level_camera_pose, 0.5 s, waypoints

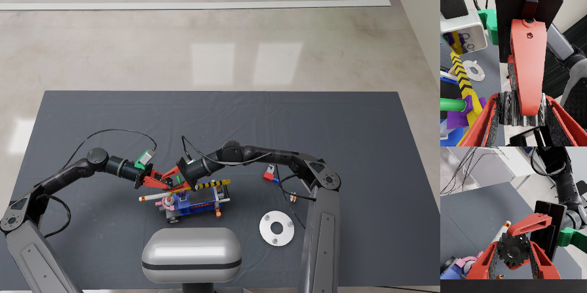R -149 903 318, -87 42 -27, -49 -60 63, 40. L -156 909 319, 95 7 -31, -16 -74 -66, 42. Camera 1208, 2 89 45, 100 -2 0
R463726329413542473451440563040 L461727330595507469484426434042

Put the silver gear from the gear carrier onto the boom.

R462725330413542473452440564063 L461727330595507469484426434000
